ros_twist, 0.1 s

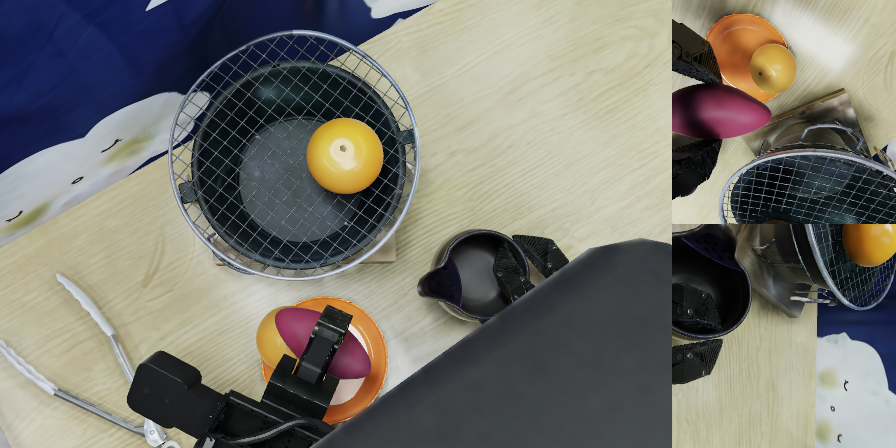R 151 -212 111, 73 -13 -67, -11 -99 7, 10. L 172 20 158, 25 -40 -88, 49 -73 47, 55. Camera 159 16 1007, 13 -8 -99, -53 -85 0

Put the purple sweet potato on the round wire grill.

right_twist: {linear: {x: 0.006, y: 0.092, z: -0.055}, angular: {x: 0.00, y: 0.00, z: 0.00}}
right_gripper: {position: 0.000}
left_twist: {linear: {x: 0.172, y: 0.037, z: 0.180}, angular: {x: 0.48, y: -0.31, z: -0.13}}
left_gripper: {position: 0.035}
